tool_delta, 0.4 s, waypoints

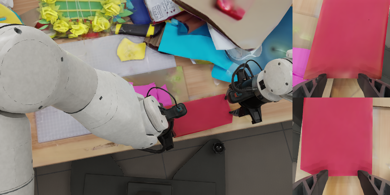R 240 860 180, -30 95 -8, -25 0 97, 40. L 49 858 129, 29 95 12, 39 -1 -92, 40. Camera 893, -1 97 23, 100 1 0

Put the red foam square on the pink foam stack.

R595549530500502502499 L425431472499501503499
